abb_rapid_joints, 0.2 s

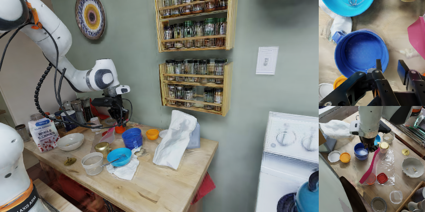R joints 4 5 3 -136 -9 143 13, 507 42 127, 4 -8 -100, 0 100 -8, 30. Camera -69 -608 546, 77 53 -37, 54 -84 -8
MoveAbsJ [3.6,4.7,2.8,-136.1,-9.2,142.9,13.2], vmax, fine, tool0;
g_MoveTo 30.0;

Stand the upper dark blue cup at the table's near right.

MoveAbsJ [4.0,5.6,2.8,-135.1,-9.8,142.4,14.1], vmax, fine, tool0;
g_MoveTo 30.1;
